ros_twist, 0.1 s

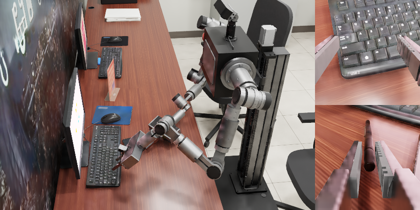R 402 113 29, 75 59 -30, 62 -78 2, 12. L 553 308 110, 62 -22 -75, -30 -95 4, 53. Camera 502 1558 1272, -9 -82 -56, -99 11 0

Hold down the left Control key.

right_twist: {linear: {x: 0.000, y: 0.001, z: 0.010}, angular: {x: 0.08, y: -0.01, z: 0.00}}
right_gripper: {position: 0.020}
left_twist: {linear: {x: 0.000, y: 0.000, z: 0.000}, angular: {x: 0.00, y: 0.00, z: 0.00}}
left_gripper: {position: 0.052}
